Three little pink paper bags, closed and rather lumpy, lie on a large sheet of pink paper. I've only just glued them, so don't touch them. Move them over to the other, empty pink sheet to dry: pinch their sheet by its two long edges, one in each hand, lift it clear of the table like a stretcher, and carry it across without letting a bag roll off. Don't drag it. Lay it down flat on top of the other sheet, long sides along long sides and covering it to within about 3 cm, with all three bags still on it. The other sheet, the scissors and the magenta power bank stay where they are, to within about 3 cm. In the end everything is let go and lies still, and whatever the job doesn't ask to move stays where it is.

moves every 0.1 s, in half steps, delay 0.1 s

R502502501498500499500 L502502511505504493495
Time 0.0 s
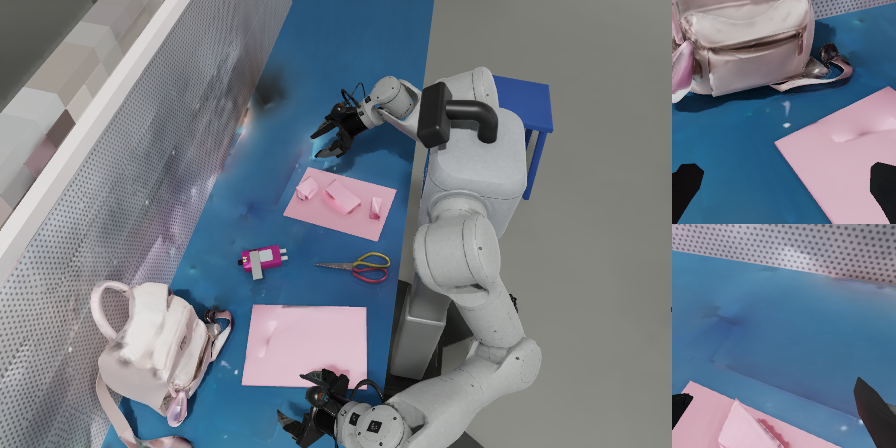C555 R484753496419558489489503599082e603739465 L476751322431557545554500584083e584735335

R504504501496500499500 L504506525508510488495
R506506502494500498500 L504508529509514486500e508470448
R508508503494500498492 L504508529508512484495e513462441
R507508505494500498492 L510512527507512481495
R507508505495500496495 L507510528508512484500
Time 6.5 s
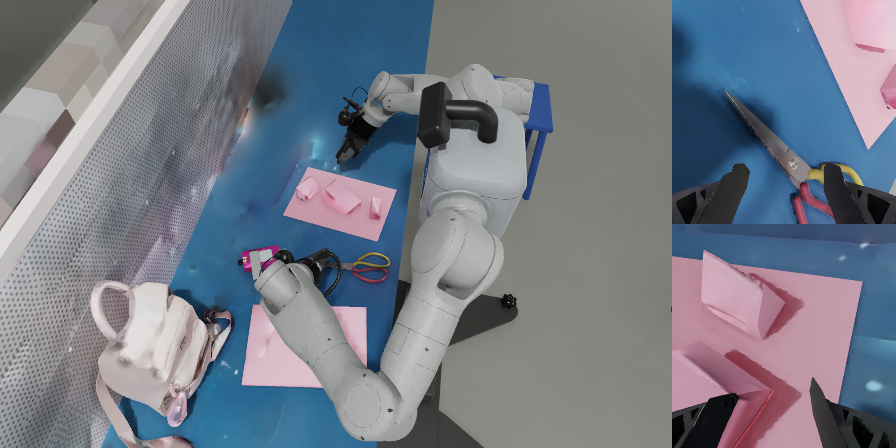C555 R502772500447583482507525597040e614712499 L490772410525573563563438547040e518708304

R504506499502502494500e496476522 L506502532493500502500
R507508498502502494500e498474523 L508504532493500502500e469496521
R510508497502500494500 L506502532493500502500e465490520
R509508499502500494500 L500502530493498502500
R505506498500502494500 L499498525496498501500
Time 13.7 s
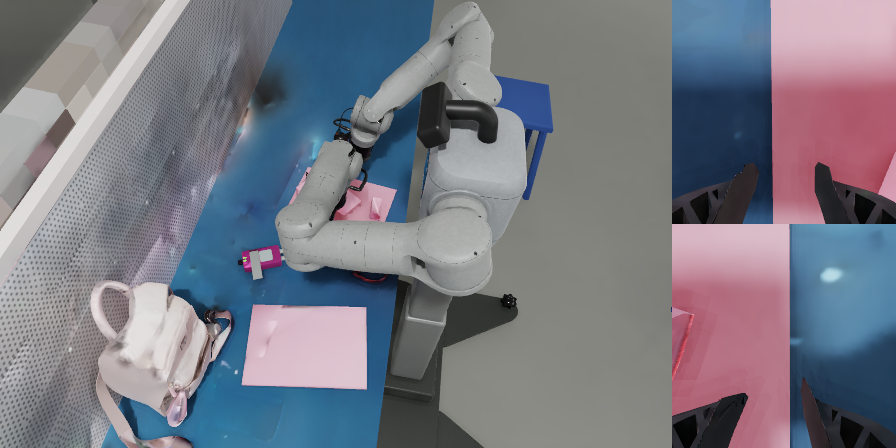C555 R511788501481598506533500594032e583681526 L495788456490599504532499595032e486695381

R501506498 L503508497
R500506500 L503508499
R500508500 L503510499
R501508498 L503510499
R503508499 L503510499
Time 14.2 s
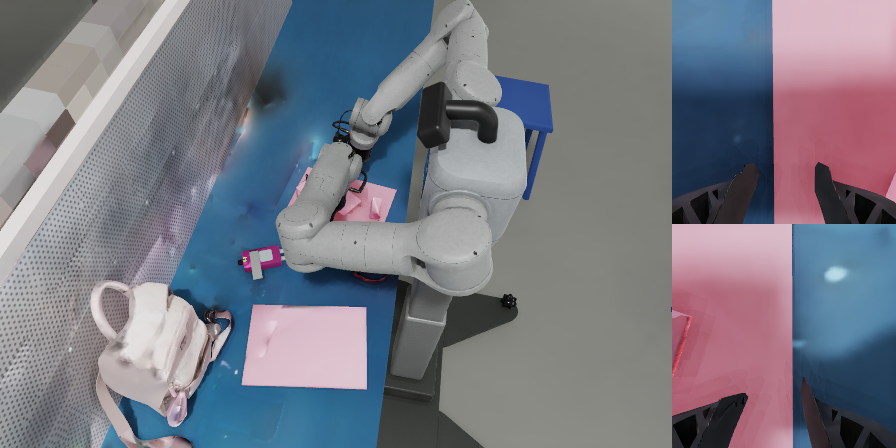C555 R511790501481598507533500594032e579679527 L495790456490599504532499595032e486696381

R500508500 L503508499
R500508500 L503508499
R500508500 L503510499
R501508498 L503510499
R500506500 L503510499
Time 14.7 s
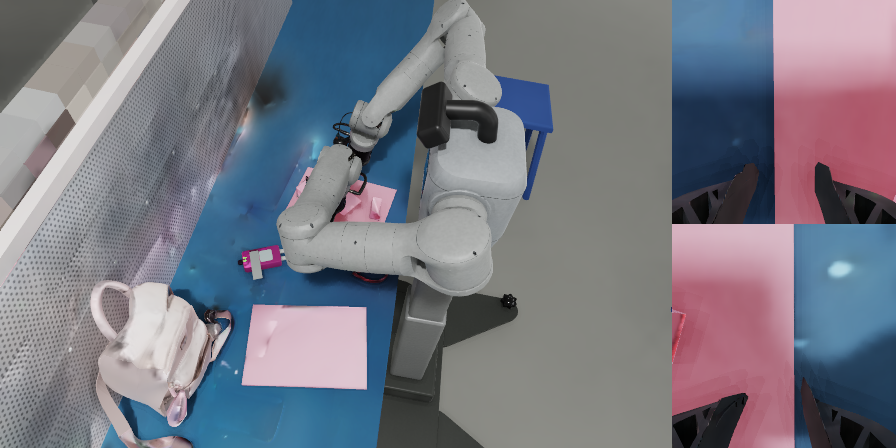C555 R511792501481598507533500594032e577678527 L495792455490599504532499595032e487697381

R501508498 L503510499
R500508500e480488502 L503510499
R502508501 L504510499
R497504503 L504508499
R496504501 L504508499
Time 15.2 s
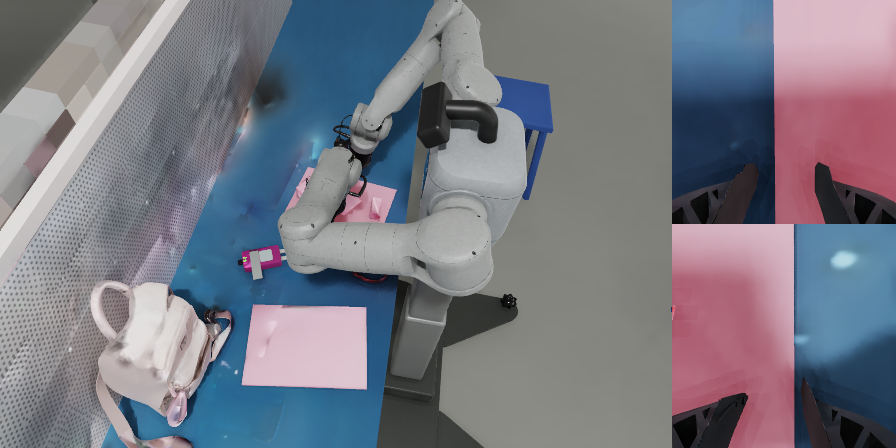C555 R511794501482598507533500594032e573677528 L495794455490599504532499595032e487698381

R498508499 L502510501
R501508498 L502510501
R500500500 L500500500
L500500500
R500498500
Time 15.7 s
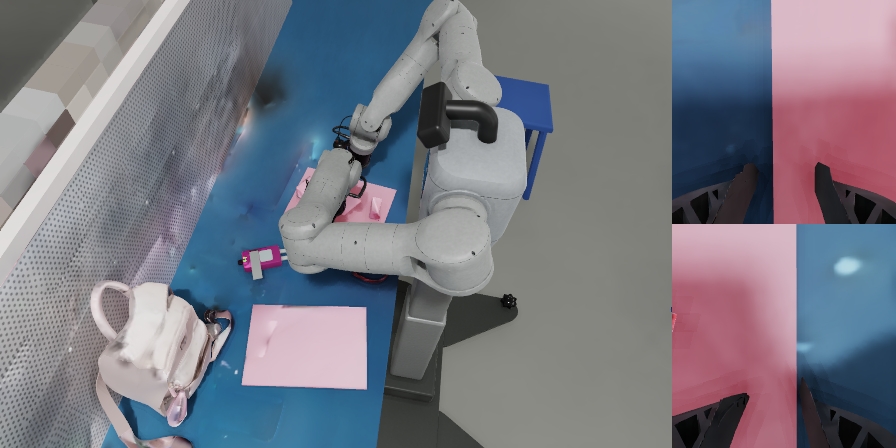C555 R511795501481598507533500594031e571676528 L495795456490599504532499595032e487699381

R500496500
hold
R498498499500500500469 L500500500500500500468
R498502499500500500469 L500504500500500500468
R498502499500500500482 L500504500500500500483
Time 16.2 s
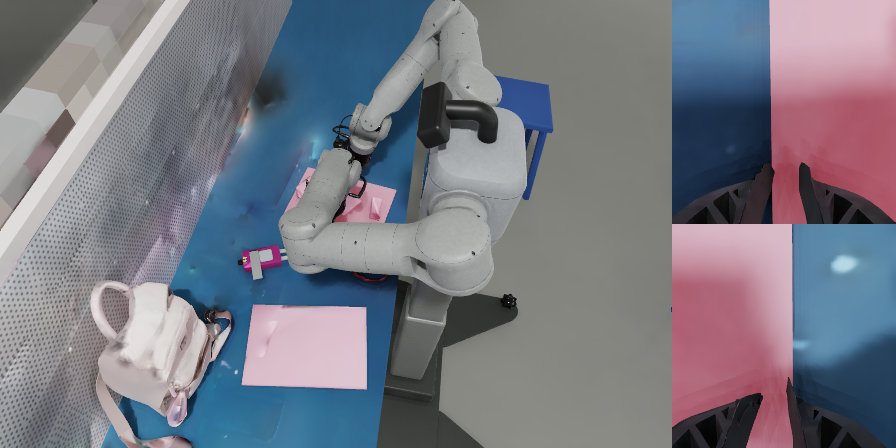C555 R511795501482598507533499594014e572676528 L494795455490599504532499595013e487699381

R499500496499500502492 L502502501500500500492
R499500496497500501492 L502502501500500500492
R499500496498500499492 L502502501500500500492
R499500496
R499498496
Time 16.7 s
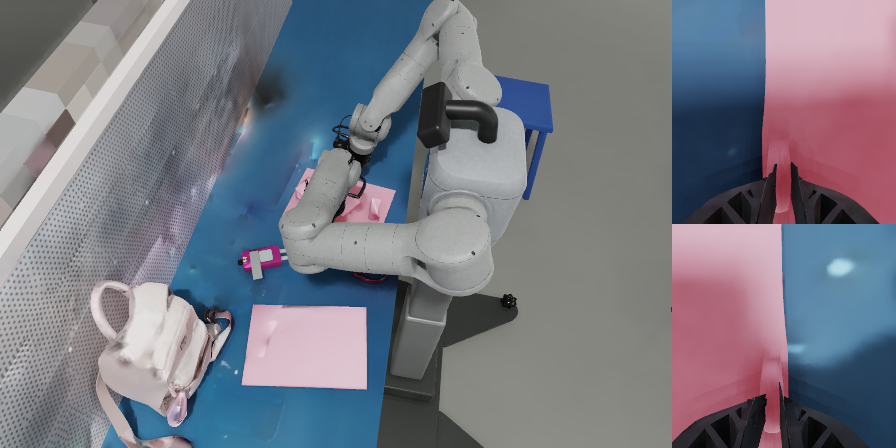C555 R511795502482598507533499594009e571676528 L494796455490599504532500595009e487699381

R499498496
R499496496
R500500500 L500500500
hold
hold
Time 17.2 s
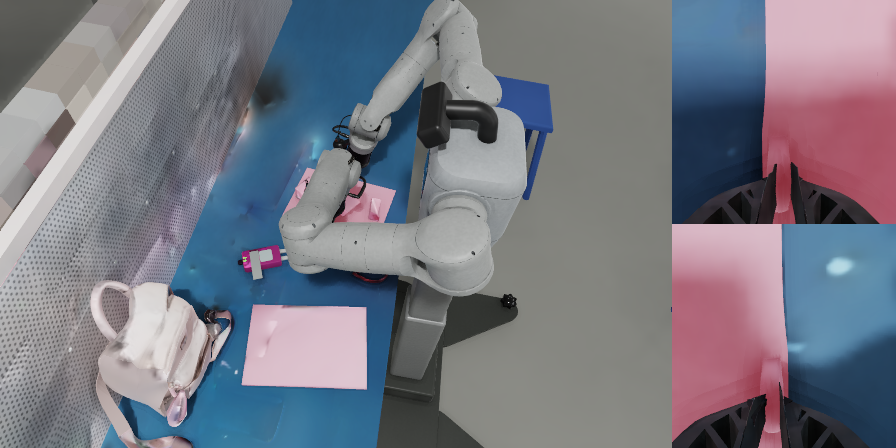C555 R511795502482598507533499594009e572676528 L494796455490599504532500595009e487699381

hold
hold
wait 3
R500486500 L500488500
R501474498 L500476500
R495452496 L496452499
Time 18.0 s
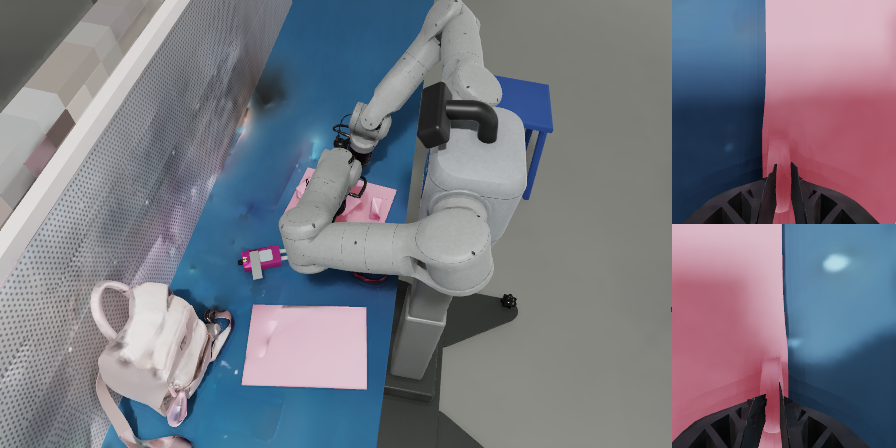C555 R512794502483598507533499594009e575677527 L495794456490599504532499595009e487698381

R491436497 L494436500
R484432490 L487432493
R483434483 L486434485
R480440467 L482442468
R476448453 L478448454
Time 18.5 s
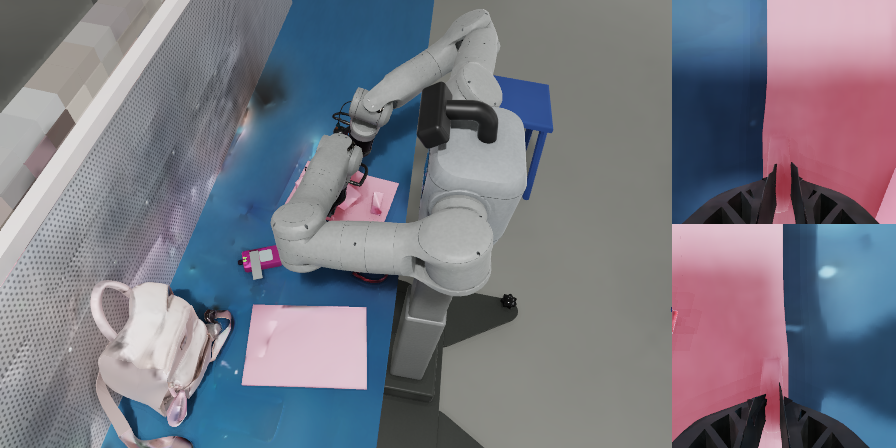C555 R511780499483598507534499594009e588684525 L495780453491599504533499595009e484692378

R481468470 L484470467
R490486492 L491488488
R496496501 L497498497
R496496501 L496498499
R496496501
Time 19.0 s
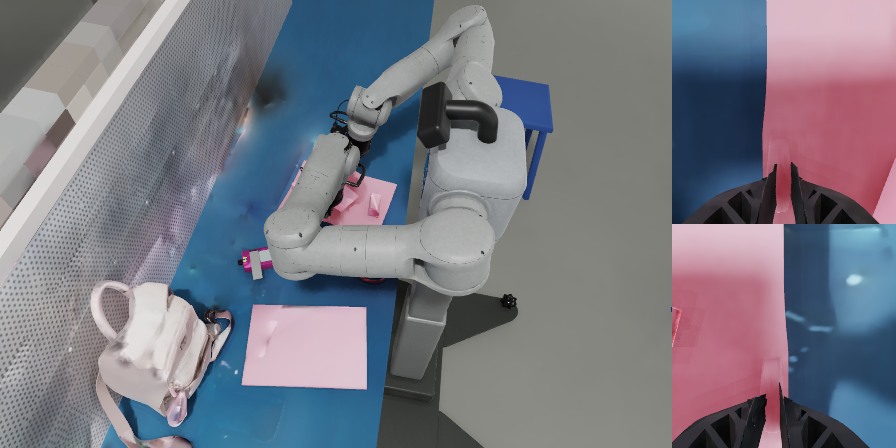C555 R509775494483598507533500594009e585682526 L493775449490599504532499595009e482688372

R496496501
R496496501
hold
hold
hold
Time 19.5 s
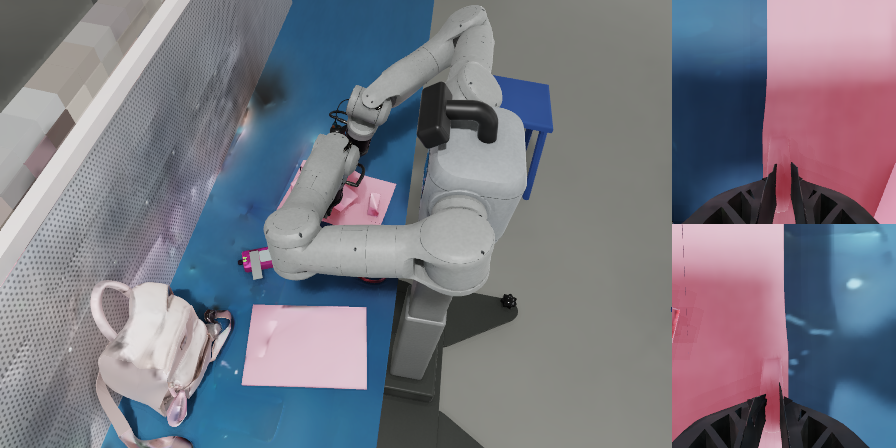C555 R509774494482598507533500594009e585682526 L492775449490599504532500595009e482688372

hold
R498500489 L500500487
R495500477 L498500476
R495502473503498499492 L498500470500498500492
R495502473503496499492 L499502468
R495504473 L501502468500498500492
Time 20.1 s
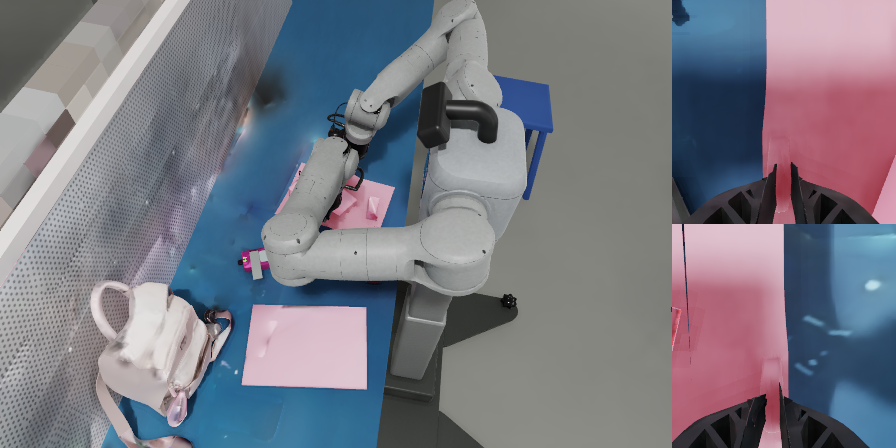C555 R507774490482598507533499594009e578677527 L491775444490599504531500595009e481688368

R497504473498498499492 L500502470
R497502473500496500492 L500502470501498498492
R495502473 L498502470
R497502480 L497502478
R497502480499498497492 L499502478500498500492
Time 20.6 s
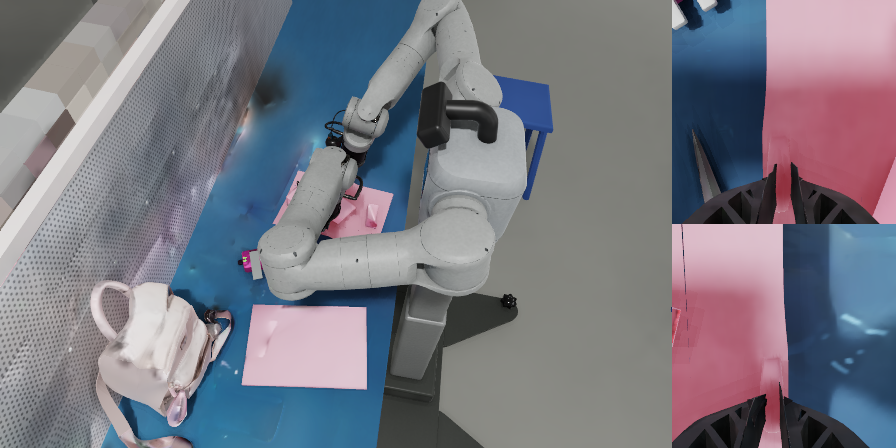C555 R506774483481598507531499595009e566671527 L491775437490599504529499596009e481687361

R496502475 L499500474
R494502475500496500492 L496500469
R495504473 L498502470500498500492
R496504471 L498502470
R496502471500496500492 L498502470
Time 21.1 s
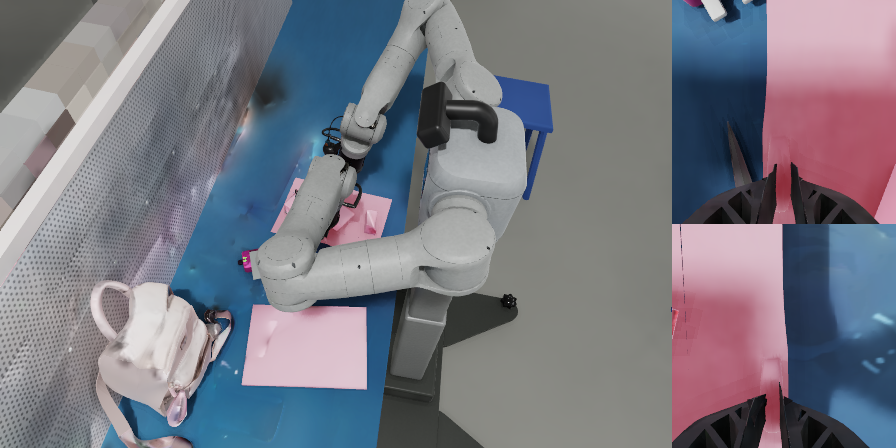C555 R504774477482598506529499596009e557668526 L490775430490599503527499596009e481686354

R494502470 L498500470500498500492
R496502471 L498500470
R497502480 L499502478
R497502480501498498492 L499502478500498500492
R496504475 L499502474e501486479
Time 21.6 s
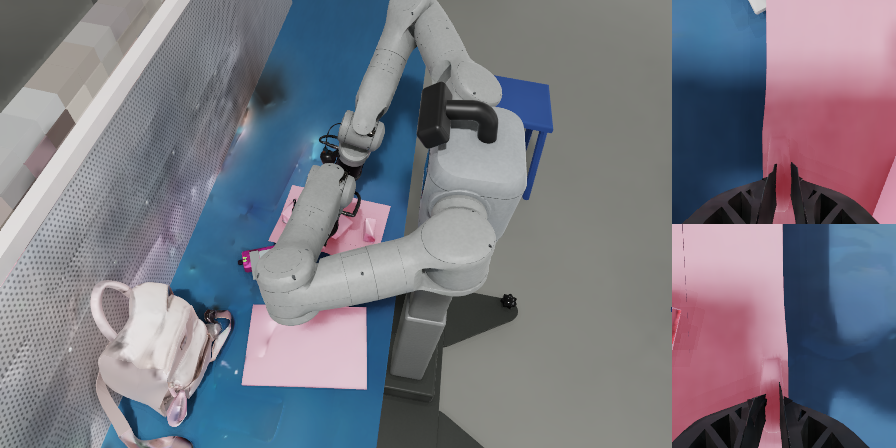C555 R502774470481598506527499596009e547666523 L489775424490599503525500597009e481685348

R493502472500496500492 L496500469e502484475
R494502475e459486479 L496500469500498500492
R494504475e456482476 L498500470
R494502476502498501492 L496500469500498500492
R494502475500496500492 L496500471
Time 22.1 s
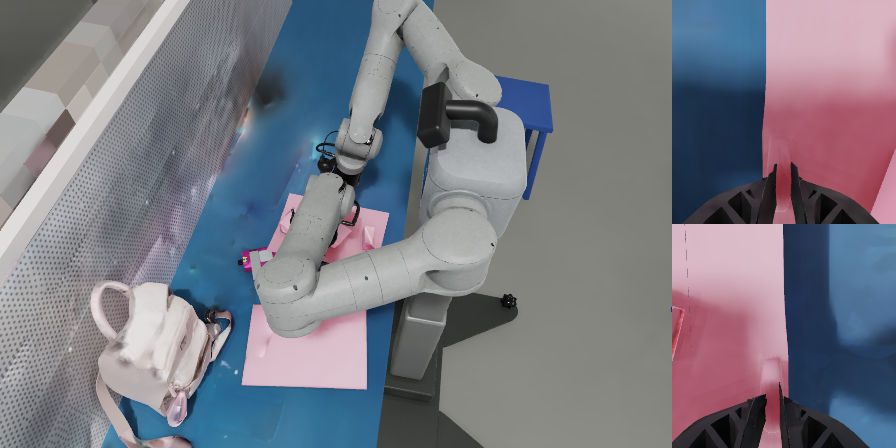C555 R501774463481598506525499597009e537663519 L489775416489599503523499597009e482682341

R495502473 L497502471500498500492
R497504480e469490479 L499502478
R497504480e466486475 L499500478
R495502479503498499492 L497500473500498500492
R492502474 L496500469
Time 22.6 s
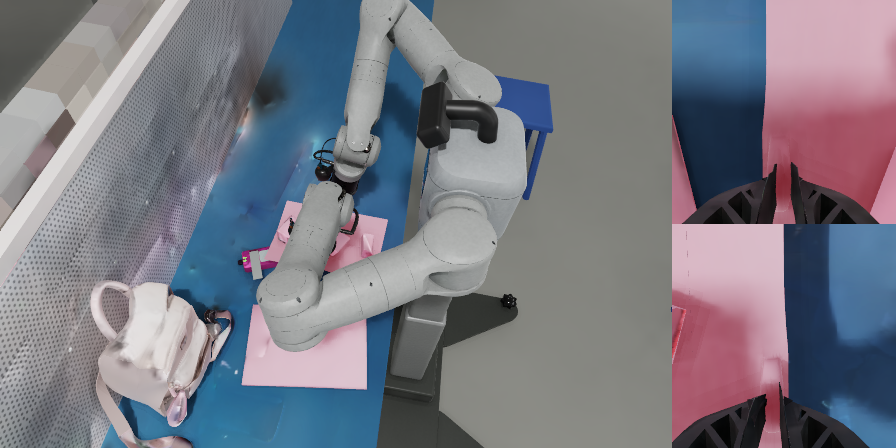C555 R499774457481598505523499597009e529661513 L488775410489599503522500598009e484681335

R493502472500496500492 L498502470500498500492
R495502473 L497502471
R495502473e470492470 L497500471500498500492
R495504473e469490468 L498500470
R492502476500496500492 L496500469500498500492
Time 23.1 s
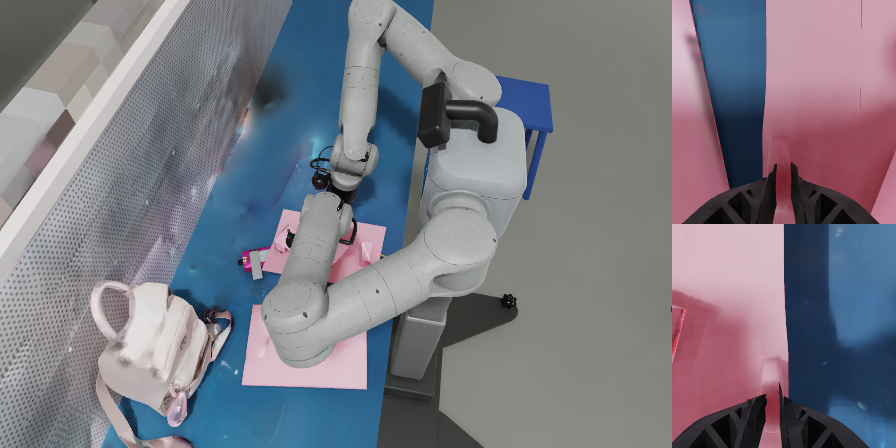C555 R497774449481598505522499598009e522661507 L487775403489599502520500598009e487680328

R494502481 L497500478
R497502480 L498500480
R496504475 L498502476501498498492
R493504472500498500492 L498502470
R493502472 L498500470500498500492
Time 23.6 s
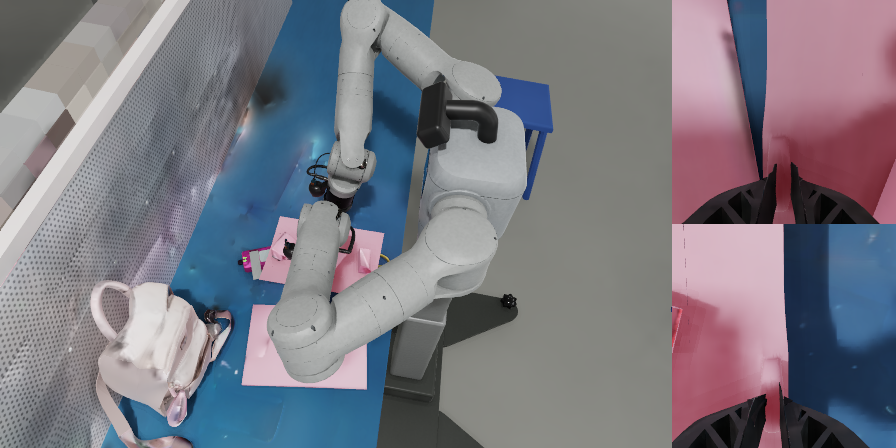C555 R496774444481598505520499598009e517661502 L486775396490599502518500598009e490679322

R495502473501498498492 L498500470
R493502472 L498500470502498501492
R493504472500496500492 L498500470
R494504470 L500500470500498500492
R497504480 L499502478
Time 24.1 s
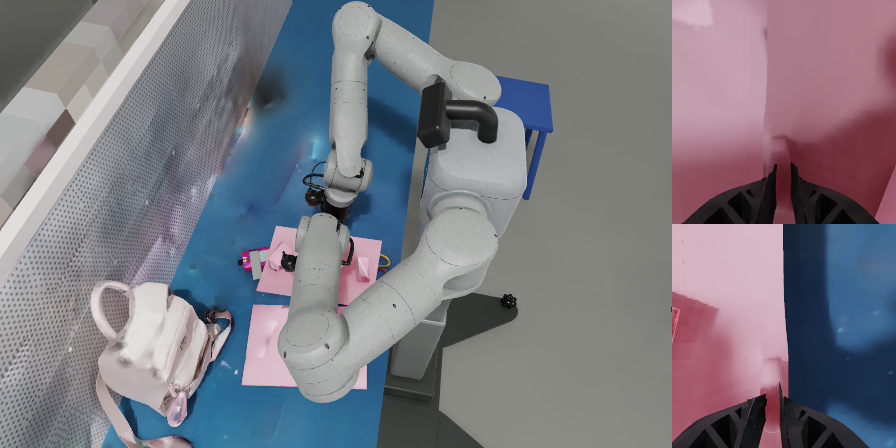C555 R494774436481598504517499599009e512662497 L485775389489599502516500599009e495678315

R497502480 L499502478500498500492
R495502477500498500492 L499500474
R493502472 L499500472501498498492
R495504473 L497500471
R494504470501498498492 L498500470500498500492
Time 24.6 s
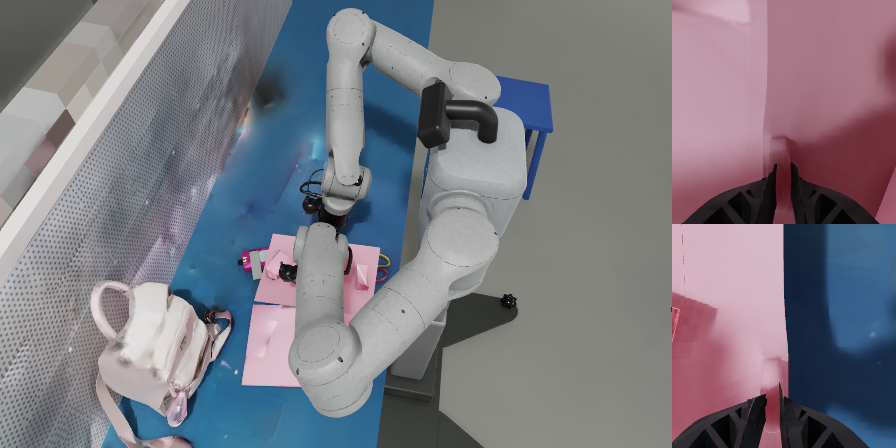C555 R492774430480598504515499599009e509663492 L485775382489599502514500599009e500677309

R494502470 L500500470
R493502472500498500492 L499502472500498500492
R495504473 L497502471
R497504480 L499500478501498498492
R497502480498498499492 L501500479
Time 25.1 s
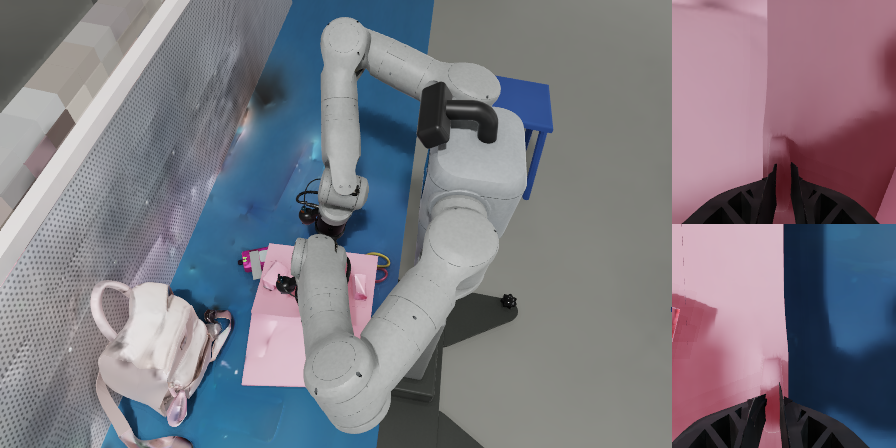C555 R490774424481598504514499599009e506665486 L484775376489599501513500599009e505677304

R495502477 L501500475500498500492
R493502472500498500492 L500502470
R494504470 L499502472500498500492
R494504470501498498492 L499500472
R495502473 L499500472501496498492
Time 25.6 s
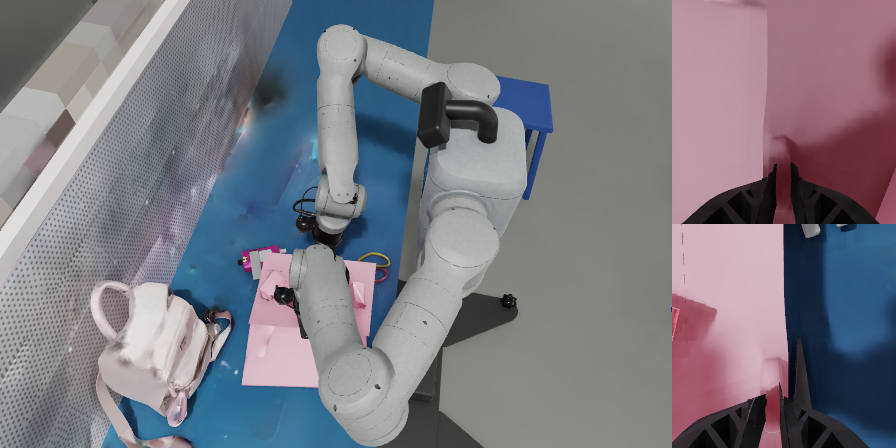C555 R489774417480598503512499599009e503666480 L483775369489599501510500599009e512676299

R493502472500498500492 L498500470
R494502470 L498502470e537508479
R497504480 L499502478e529508485
R497506480498498499492 L502506477500496500492
R495506477 L501506473
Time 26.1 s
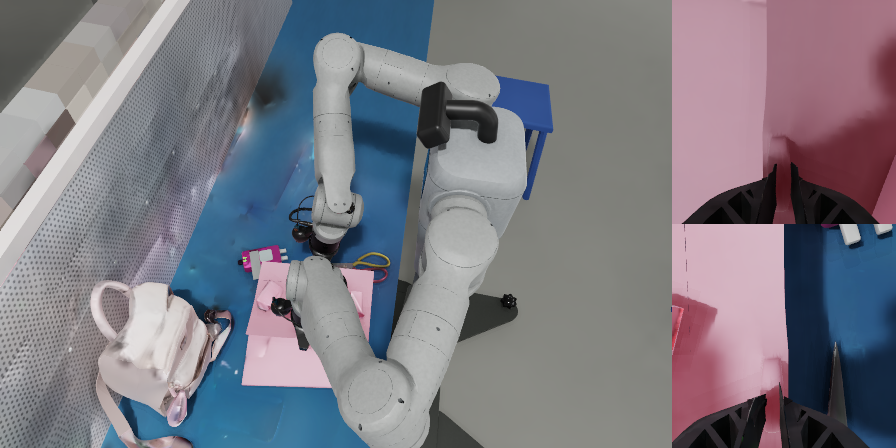C555 R487774410480598503510499599009e501668475 L482775362489599501508500600009e519677295

R496506471500498500492 L500506470
R496508471 L500506470501498498492
R494508470501498498492 L500506470501496498492
R493506472 L498506470
R493506472500498500492 L498506470
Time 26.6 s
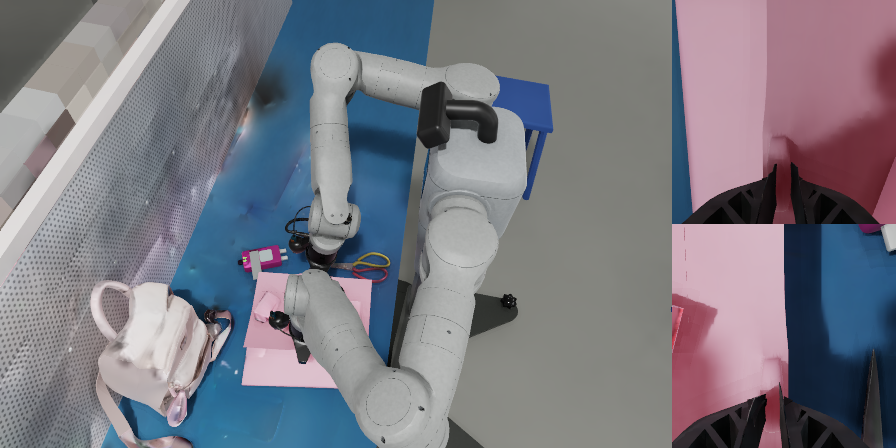C555 R485775403480598503508499600009e500670469 L481776355489599501506500600009e525677292

R495508473 L500506470500496500492
R497506480 L501504479
R498510482498498499492 L501510479
R497516480 L500514477
R496518475501498498492 L501518473
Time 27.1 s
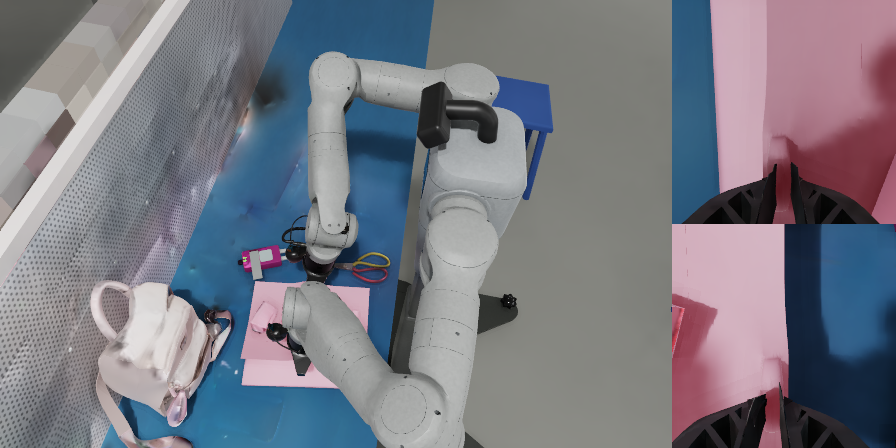C555 R484776398480598502507499600009e499671464 L481777350489599501505499600009e529677291

R496518475 L501518473500496500492
R496518475500498500492 L501518473
R498522480 L502520475
R499526485 L503522480
R500526489501498498492 L503522484
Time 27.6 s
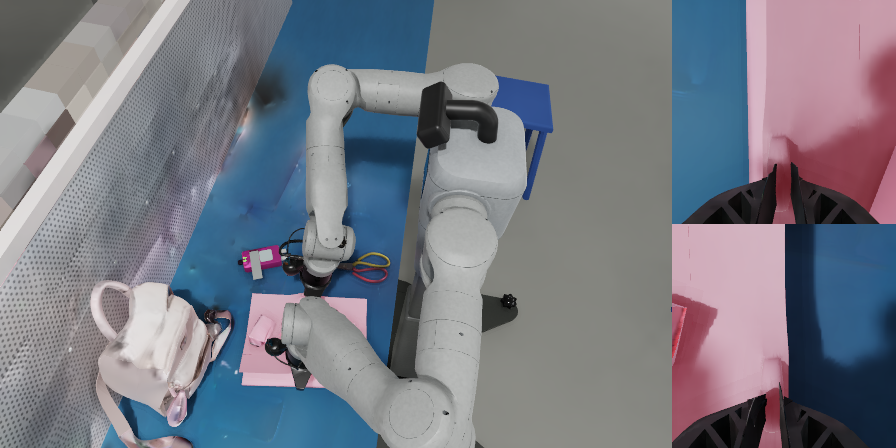C555 R482780391480598501505500600009e498675458 L480781343488599501503499600009e533677290

R499520491 L502518488499498497492
R499520496 L503516491
R501520496 L502518494
R501520498 L502518494
R501518498 L504516495
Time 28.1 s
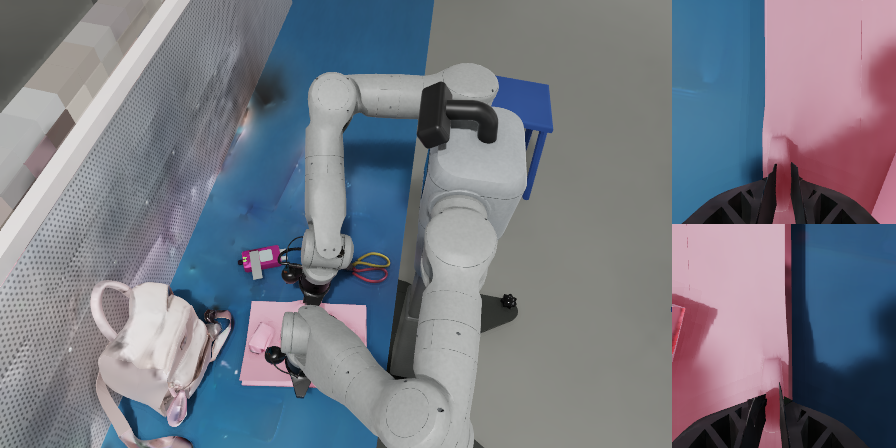C555 R481784389480598501504500600009e498675453 L480785341489599500502500600009e532678290

R502518501 L503516497
R501518503 L503516499
R501516503 L503514499
R501514503 L503512499
R502514501 L503512499
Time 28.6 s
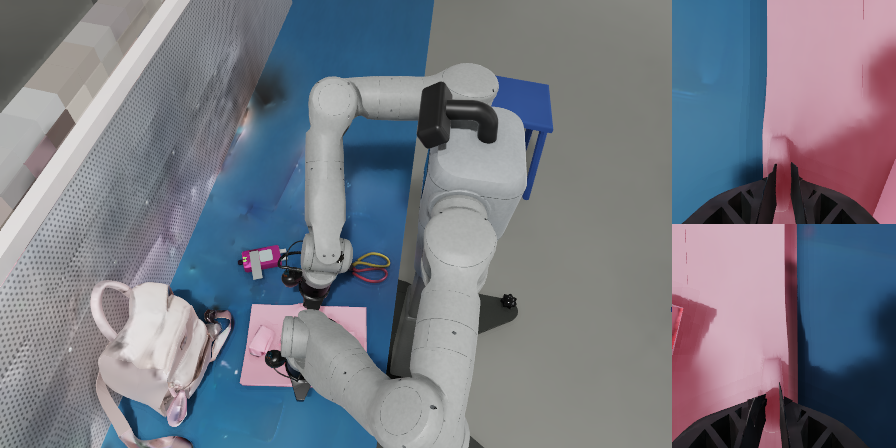C555 R481788388480598501504500600009e498675450 L479788340489599500502500600009e530678290

R502512501 L503510499
R503510503 L504510499
R503512503 L504510501
R503512503 L504510501
R501512503 L502510501
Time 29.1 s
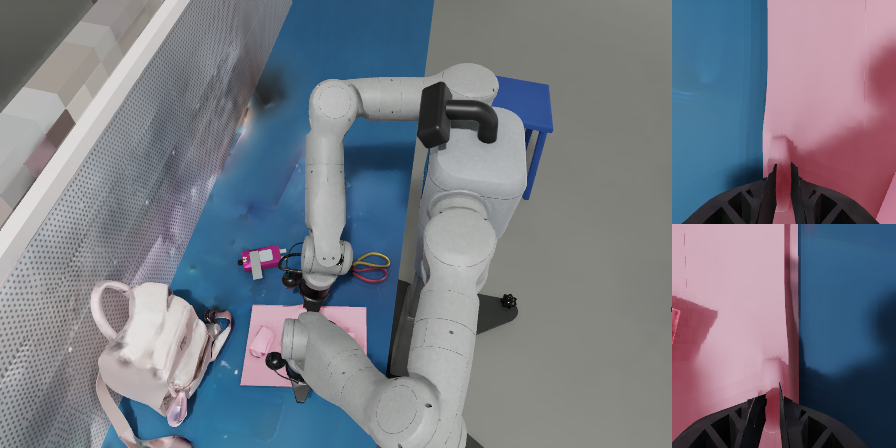C555 R481789388480598501504500600009e498675449 L479790340489599500502500600009e529678291

R502512501 L503510499
R502512501 L504510499
R501512503 L504510501
R501512503 L504510501
R501512503 L504510501
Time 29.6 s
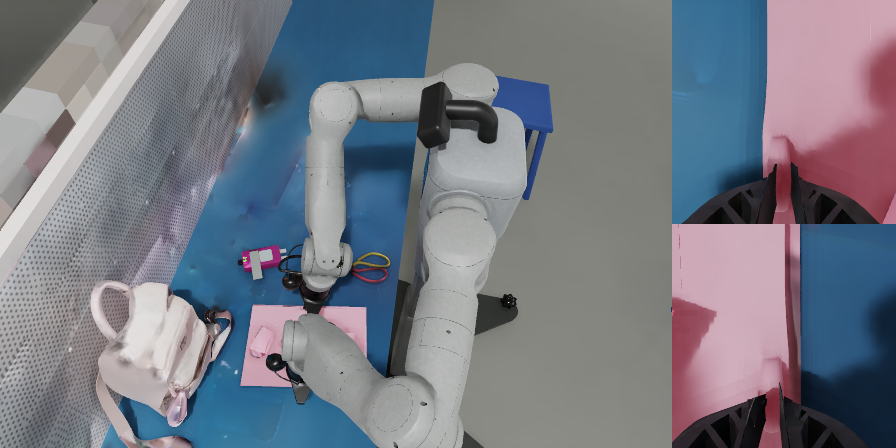C555 R481791388480598501504500600009e499676447 L479792340489599500502500600009e528679291

R503510503 L504508499
R503508503 L504506501
R502506501 L504504501
R502504501 L504502501
R502504501
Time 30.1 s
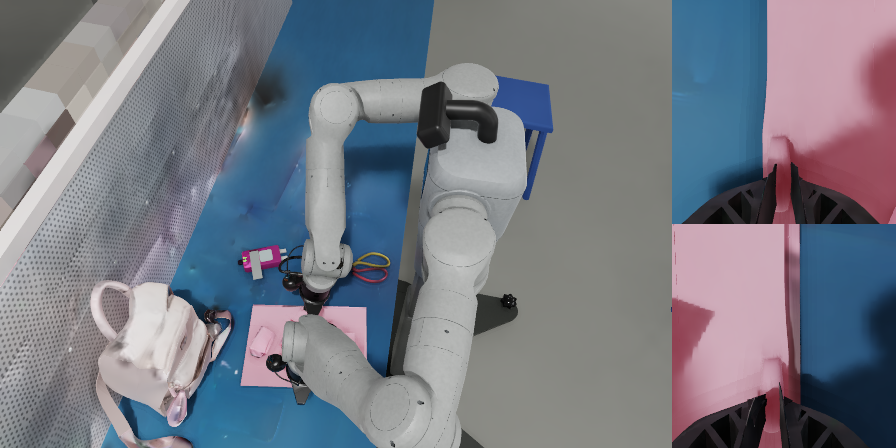C555 R481792388480598501504499600009e499676447 L480793339489599500502500600009e528679291

R501504503
hold
hold
hold
hold
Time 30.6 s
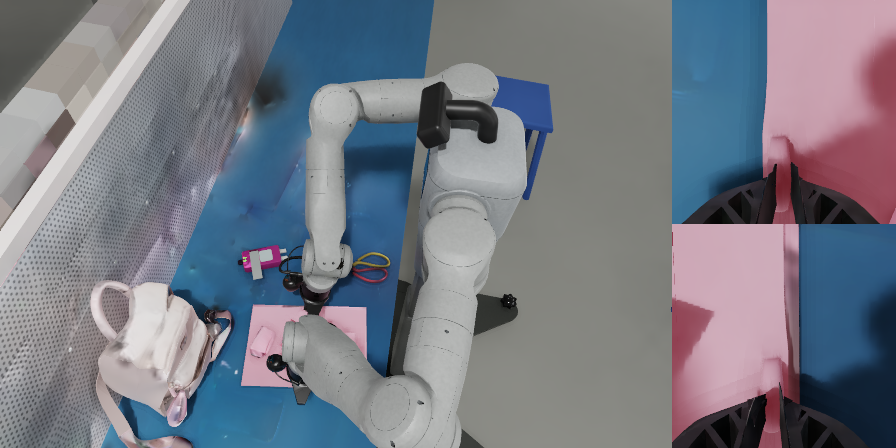C555 R482793388481598501504499600009e499676447 L480793340489599500502500600009e528679291

hold
hold
R500500500500498500514 L500500500500500500514
R500500500500498500513 L500500500500500500513
R500500500500500500509 L500500500500500500509
hold
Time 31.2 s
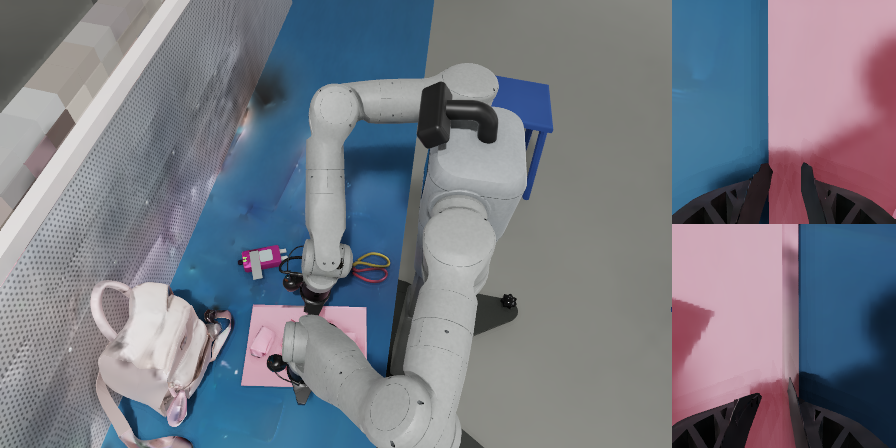C555 R482793388481598501504499600020e499676447 L480793340489599500502500600020e528679291

hold
hold
R499486502 L499486497
R501472503 L499472496
R500442506 L495444490501498503505
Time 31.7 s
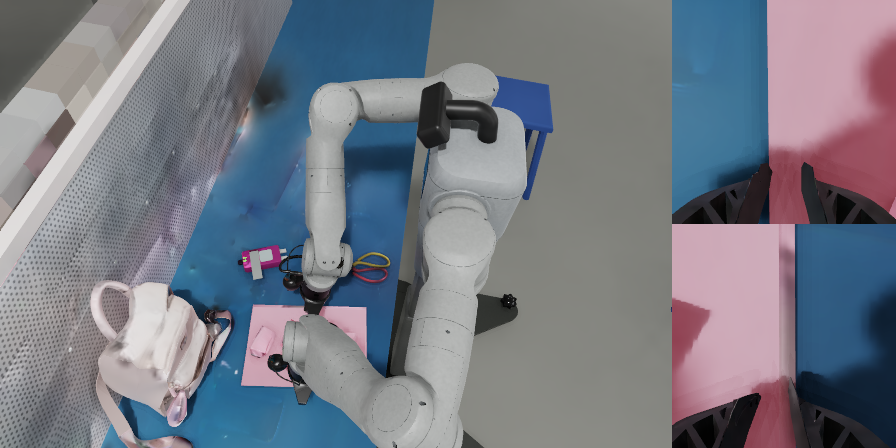C555 R482792389481598502504499600020e499675448 L481792339490600500503500600020e529679291

R500422511e498480554 L494422487501498503505
R499414510499500502517e499480557 L488414485501498503515
R504420506498500499517 L488416485501498503513
R502452501498498499509 L489450490501498504507
R498482499 L491482497
